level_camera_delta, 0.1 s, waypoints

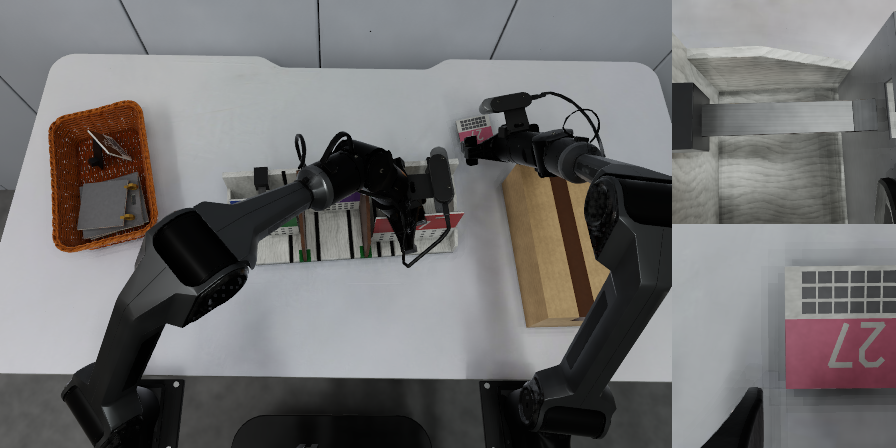R 314 828 505, -13 80 58, 97 0 22, 96. L 148 754 310, 50 87 4, 8 0 -100, 5. Camera 877, 1 93 37, 100 -1 0

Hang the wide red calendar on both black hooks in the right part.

R500501500500500500501 L498502510500500500495
